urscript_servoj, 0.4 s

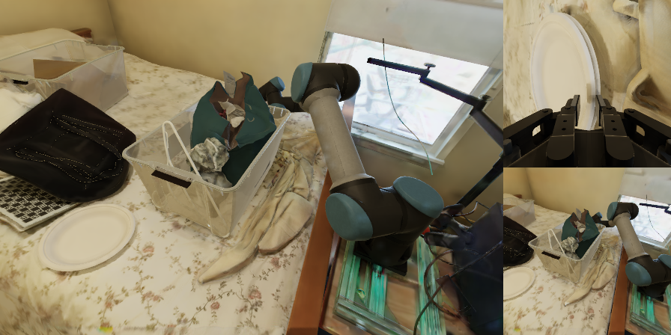R joints -231 -24 61 -152 -51 28, 773 -500 70, 70 14 -70, -65 -27 -71, 20. Camera 217 562 715, 29 -70 -65, -90 -44 8
servoj([-4.0367, -0.4249, 1.0615, -2.6476, -0.8856, 0.4970])
rq_move(195)

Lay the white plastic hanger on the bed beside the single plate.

servoj([-4.0290, -0.5033, 1.0909, -2.5353, -0.9963, 0.4585])
rq_move(135)
